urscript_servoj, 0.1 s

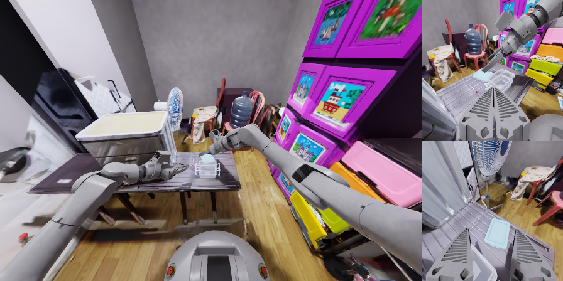R joints -8 -20 -44 -90 53 -63 -12, 672 56 114, 55 43 -72, 60 -80 -2, 118. L joints 68 40 -11 -126 -23 42 -39, 513 169 140, 61 -60 -53, -70 -71 0, 0. Base. Camera 46 27 658, 81 0 -58, 0 -100 0
servoj([-0.1391, -0.3550, -0.7637, -1.5622, 0.9246, -1.0950, -0.2120]) # right
rq_move(3) # right
servoj([1.1856, 0.6967, -0.1885, -2.1952, -0.3951, 0.7411, -0.6867]) # left
rq_move(255) # left
set_base([0.000, 0.000, 0.0000])

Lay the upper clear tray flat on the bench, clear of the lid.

servoj([-0.1105, -0.4398, -0.8202, -1.5936, 0.9002, -1.0581, -0.0657]) # right
rq_move(1) # right
set_base([0.000, 0.000, 0.0001])
